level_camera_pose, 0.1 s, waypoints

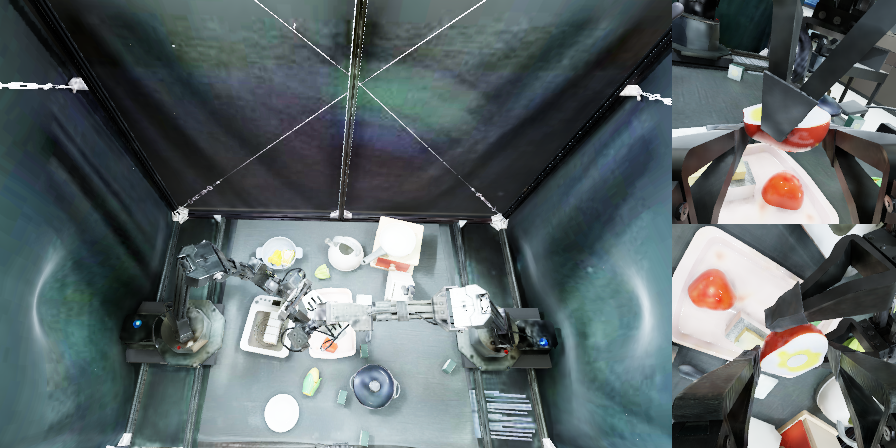R -6 1123 259, -15 97 17, -61 -22 76, 48. L -10 1141 261, 84 3 -54, -51 -29 -81, 49. Camera 1259, 3 89 45, 100 -3 0
R499781315485597517439478576048 L498785315584503446449471419049

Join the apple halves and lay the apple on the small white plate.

R499781315486597517439478576043 L498785315584502446449470419042
